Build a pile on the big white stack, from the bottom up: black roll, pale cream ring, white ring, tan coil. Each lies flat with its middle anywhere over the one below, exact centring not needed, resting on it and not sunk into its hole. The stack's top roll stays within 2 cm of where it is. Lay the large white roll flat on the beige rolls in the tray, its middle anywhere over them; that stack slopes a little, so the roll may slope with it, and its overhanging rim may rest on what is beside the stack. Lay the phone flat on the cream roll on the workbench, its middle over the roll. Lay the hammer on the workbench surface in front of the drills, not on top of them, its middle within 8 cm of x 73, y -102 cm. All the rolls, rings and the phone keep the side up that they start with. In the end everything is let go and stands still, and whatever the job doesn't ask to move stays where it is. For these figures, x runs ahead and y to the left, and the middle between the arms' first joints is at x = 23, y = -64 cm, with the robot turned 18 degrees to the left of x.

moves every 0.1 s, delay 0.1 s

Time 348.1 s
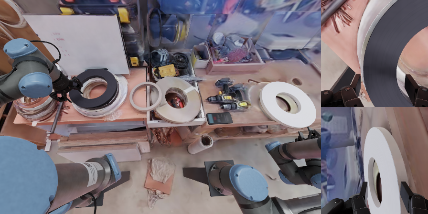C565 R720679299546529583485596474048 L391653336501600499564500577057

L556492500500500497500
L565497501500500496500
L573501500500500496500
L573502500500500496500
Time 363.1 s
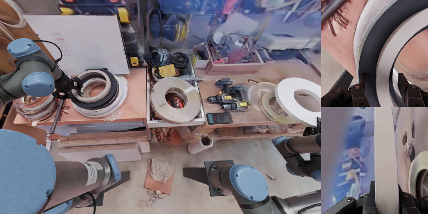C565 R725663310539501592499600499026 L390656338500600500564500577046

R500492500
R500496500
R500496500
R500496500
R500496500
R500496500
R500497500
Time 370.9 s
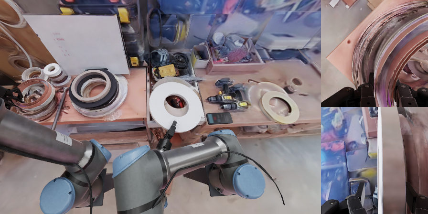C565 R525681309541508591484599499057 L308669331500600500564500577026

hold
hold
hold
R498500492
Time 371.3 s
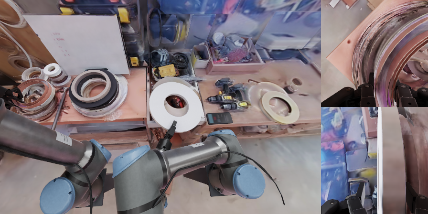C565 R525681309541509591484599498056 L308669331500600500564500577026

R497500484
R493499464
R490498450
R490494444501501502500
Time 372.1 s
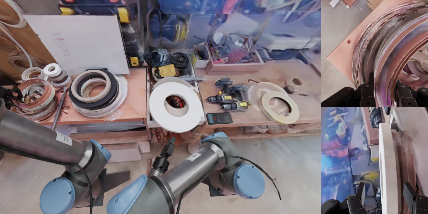C565 R523673285549512586474597501056 L308669331500600500564500577026

R527452506502525524532
R539467514503527526530 L501493500
R544483517503527526518 L501486500
R549498520503527526506 L500465500
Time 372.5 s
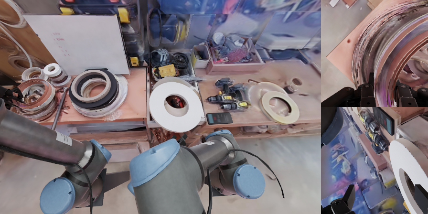C565 R533660288567526570451586515085 L308668330500600500564500577026

R549501521502528527500 L499449500
R550503522503527527500 L507436502
R550503522503527527500 L514435502
R550503521503527526500 L534448505
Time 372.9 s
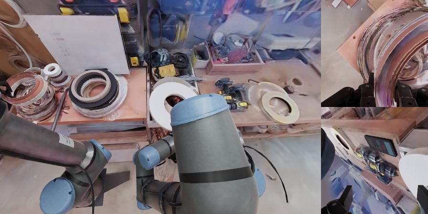C565 R554661297574551543433561542088 L311647331500600499564500577026

R549504521502528526500 L548463506
R549505521502528526500 L565484509
R548505522503527526500 L570493509
R547509522503527526500 L575500510
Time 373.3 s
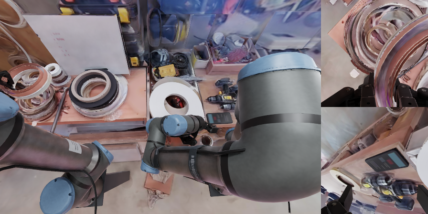C565 R573662304564574520436537568088 L331639333500600499564500577026

R545513522503527526500 L574499509
R542520523503528527500 L574500509
R540523523503527527500 L574500509
R538530524503527527500 L574501510
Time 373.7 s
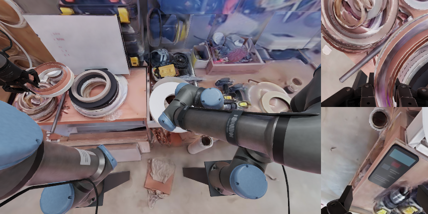C565 R587668311544590506452518586088 L355639336500600499564500577026

R537533524503527526500 L574501510
R533536523502525524500 L568501508
R529535521502523522500 L562500507
R520527515501516516500 L543500505
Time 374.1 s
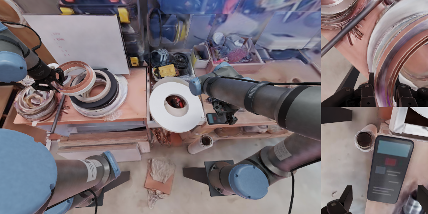C565 R602682320509600499484502599088 L384640339500600499564500577026

R513519510501511511500 L529499504
R505508505500504504500 L512499502
R502504503 L506499501
hold
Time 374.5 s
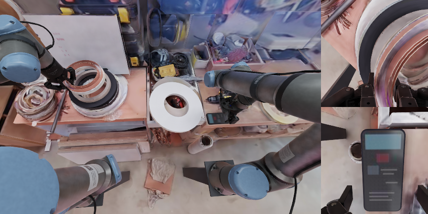C565 R605686323500600500493500600088 L392640340500600500564500577026

hold
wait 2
R499509501 L500506499
R499517500 L499513499
R499532499 L499522499
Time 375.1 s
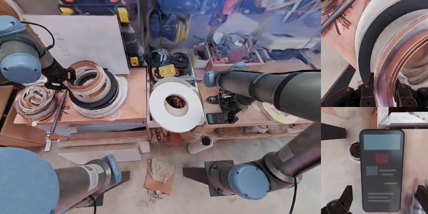C565 R605688323500600500493500600088 L392641340500600500564500577026

R500540498 L498526500
R500536499 L499524500
R500524499 L499518500
R500511499500501500460 L499510500500500500526
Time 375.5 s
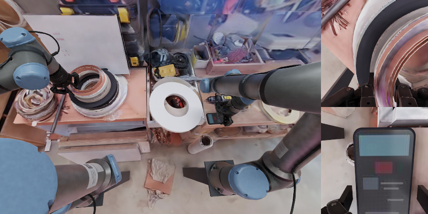C565 R605701323500600500493500600088 L392650340500600500564500577026

R500504498500501500460 L499504500500500500526
R500500499500500500460 L499501500500500500526
R500500499500500500460 L500501499500500499518
R500500499500500500460 L500501499500500499505
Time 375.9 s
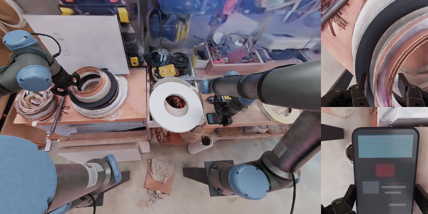C565 R605702323500600500494500600081 L391651340500600500564500577049

R500500499500500500460
hold
hold
R500493499 L500492500
R500486499 L500485500
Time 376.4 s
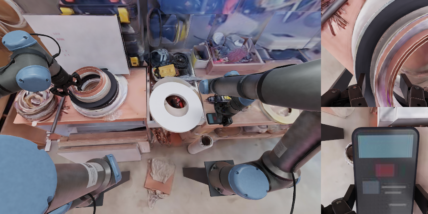C565 R605702323500600500494500600081 L392651340501600500564500577051

R500466499 L499466501
R500451501 L499455500
R508445501 L489459496504503503483
R516450501 L480473491508507505483
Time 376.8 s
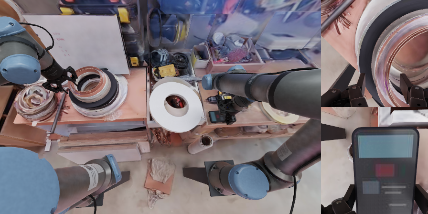C565 R605687323500600500494500600081 L391637340500600501565499576050

R537466500 L460491482516513508484
R551480500 L447500476521517510500
R566493499 L439511473526520513500
R570498499 L442515474527521514500
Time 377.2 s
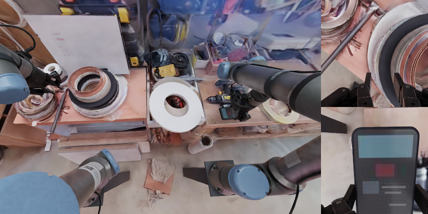C565 R622677323500600500494500600081 L373636332491596527579491560035

R574500499 L451525478528522514500
R574500499 L459532482528522514500
R574500500 L471543487528522514500
R574500499 L477548490528522514500
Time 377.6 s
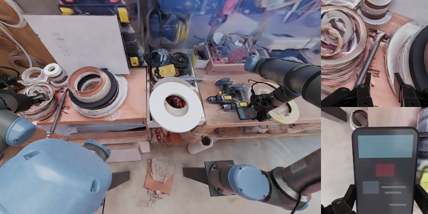C565 R646677323500600500494500600081 L358645326488580558593489535035

R574500499 L482549492525521512500
R574500499 L484545493523519511500
R574502499 L489532495516513508500
R574504499 L493522497512508506500
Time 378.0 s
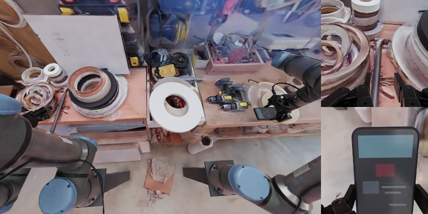C565 R677677323500600500494500600081 L351664322497554584600498505035

R573506499 L496509499505504503500
R573507499 L498504499
R567508498
R561509498
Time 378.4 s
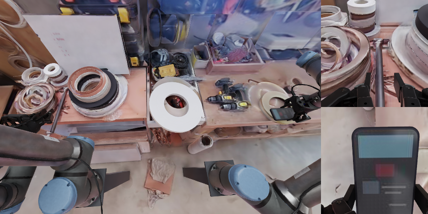C565 R704680322500600500494500600081 L351666322498550587600500502035

R542507499
R528505499
R511502499
R505501499
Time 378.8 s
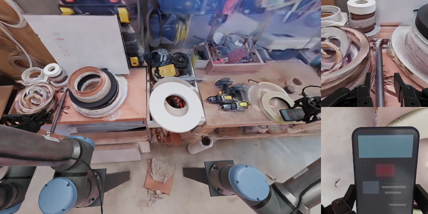C565 R715682322500600500494500600081 L350666322498550587600500502035

hold
hold
R500508500 L500506500
R500516501 L500511500
R499526501 L500525500
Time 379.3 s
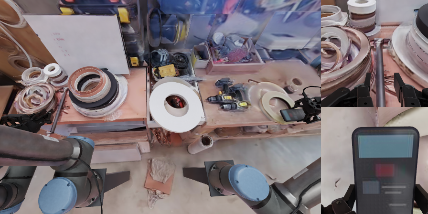C565 R716684322500600500494500600081 L350668322498550587600501502035

R498530501 L500534500
R499526500 L500537500
R499520500 L501531500
R500510500500500500514 L501522500
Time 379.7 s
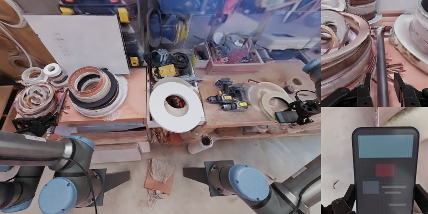C565 R716692322500600500494500600081 L350678322498550587600501502035

R499505499500500500507 L501517500
R500501500500500500507 L501508501500500499466
L500503501500500499466
L500499500500500500468
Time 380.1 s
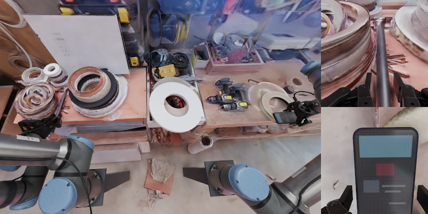C565 R716694322500600500494500600088 L350684322498550587600500502026

L500500500500500500481
L501500500500500500481
L501500500500500500481
hold
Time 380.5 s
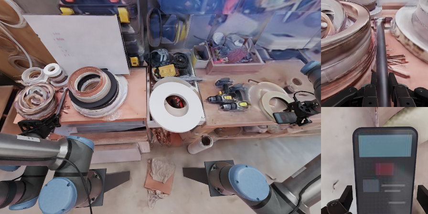C565 R716694322500600500494500600088 L350684322498550587600500502020

R500493500 L501494500
R500485500 L501489500
R500464500 L501476501
R500447500 L501468501
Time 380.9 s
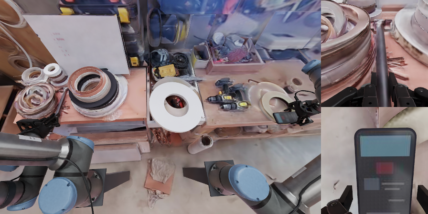C565 R716690322500600500494500600088 L350680322499550586600500502020

R500437500 L501452502
R501437501 L501443503
R501452501 L500431504
R501467501 L501426503
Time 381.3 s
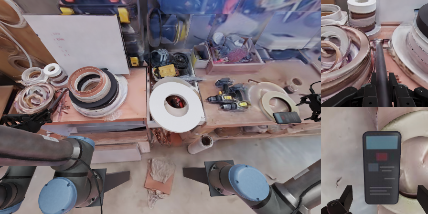C565 R716668322500600500494500600088 L350661323499550586600499502019

R500486500 L501422503
R500493500 L502423503
R500498500 L508427507500502500490
L515431510499504500490
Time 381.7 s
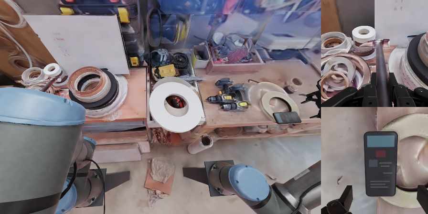C565 R716665322500600500494500600088 L351636324499550586600500502019

L530444516498508501490
L541455520498510501490
L557472527497513501490
L564480530497515501490
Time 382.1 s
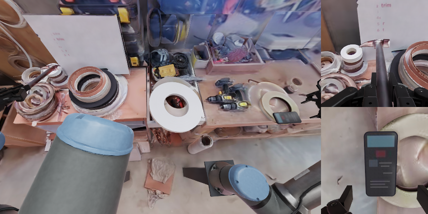C565 R716665322500600500494500600088 L365615331509553584599500490019

L570488532496517501490
L569488531496517501490
L571491528496516501490
L572493526497516501490
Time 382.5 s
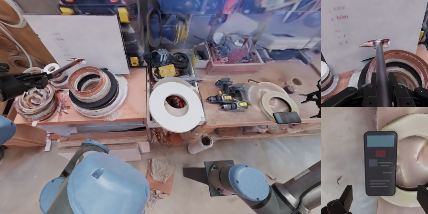C565 R716665322500600500494500600088 L388611341523557579596501471019

L574496522497516501490
L574498519497515501490
L575501514497514501490
L576503511498514501490
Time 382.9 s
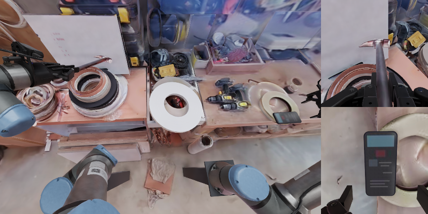C565 R716665322500600500494500600088 L418610349539561569587500451019

L576506506499514501490
L576507503499513501490
L576510498499512501490
L576512495499512501490
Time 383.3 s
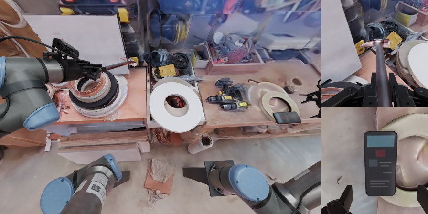C565 R716665322500600500494500600088 L443612350548563562579501438019

L576513494499512501490
L576514493499512501490
L576514494499511501490
L575513494500511500490
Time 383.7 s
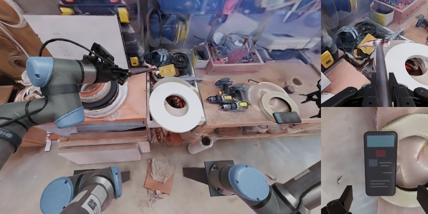C565 R716665322500600500494500600088 L471618347556564553568501427019

L575513494500511500490
L575513493499512501490
L576513493499512501490
L576514493499511501490
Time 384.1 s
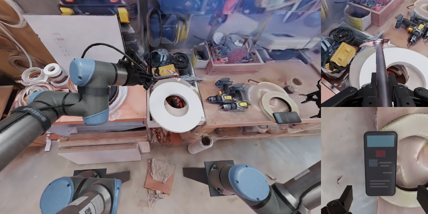C565 R716665322500600500494500600088 L499623345562565543557501418019

L575516491500511501490
L574517491500511501490
L573518490499511501490
L574519490499510501490
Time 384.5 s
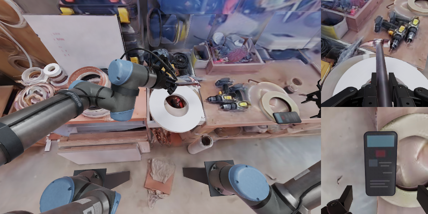C565 R716665322500600500494500600088 L526629341566567534545501411019

L573521488499510501490
L573523487500511501490
L571525486500511502490
L571526486500510502490
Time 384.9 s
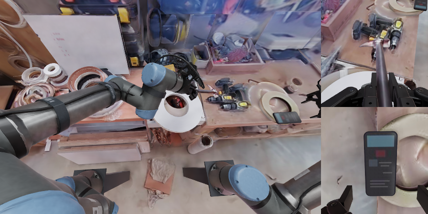C565 R716665322500600500494500600088 L556638336569568523531501405019

L570527485499509502490
L570528484499509502490
L569530483499510502490
L568531482499510502490
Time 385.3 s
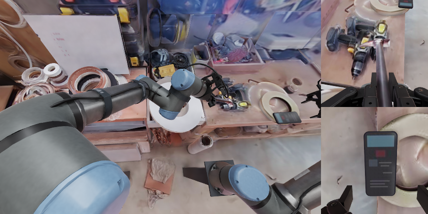C565 R716665322500600500494500600088 L582648331569571514519500402019

L566532482499509502490
L565531481500509502490
L555527485500507502490
L547523487500507502490
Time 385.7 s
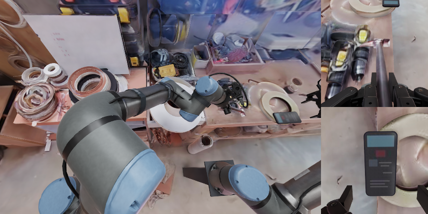C565 R716665322500600500494500600088 L602658325569572507509500400019

L531515491499504501490
L521511493500503500490
L509504496
L505502498
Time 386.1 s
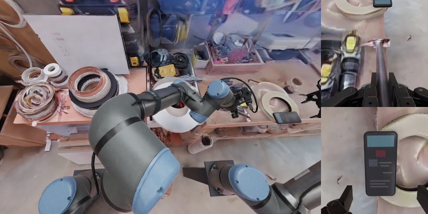C565 R716665322500600500494500600088 L613664322568573503504500400019

hold
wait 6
L500507500
L500515500
L498526499
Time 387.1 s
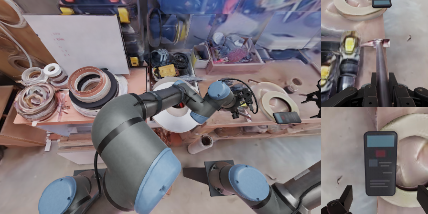C565 R716665322500600500494500600088 L614665322568573503504500400019

L497532499
L491536499
L486540499
L484542499
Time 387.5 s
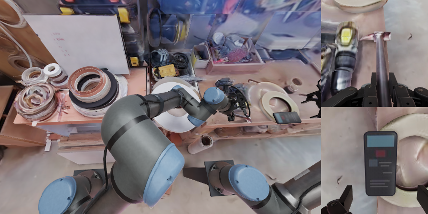C565 R716665322500600500494500600088 L612677321569573503504501400019

L486542499
L488540499
L490538499
L494531500
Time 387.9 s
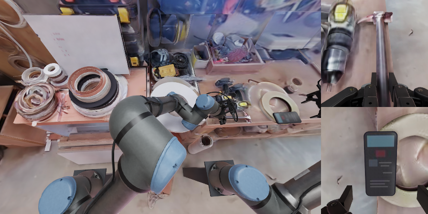C565 R716665322500600500494500600088 L608691321569573503504501400019

L496525500
L497514500499500501525
L498506500499500501525
L498502501500500501525
